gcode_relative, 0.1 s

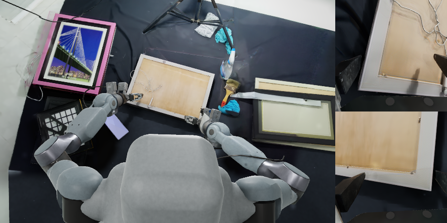R 418 -130 39, 44 28 -85, -10 -93 -36, 101. L 536 189 41, 46 -34 -82, -4 -93 36, 101. Camera 8 14 1490, 29 0 -96, 4 -100 1

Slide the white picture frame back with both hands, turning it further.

T1 G91 G1 X-1.1 Y1.6 Z0.0 A0.1 B0.1 C-0.7 S101.4
T2 G91 G1 X13.2 Y-2.8 Z0.5 A-0.1 B-0.4 C-0.7 S101.4
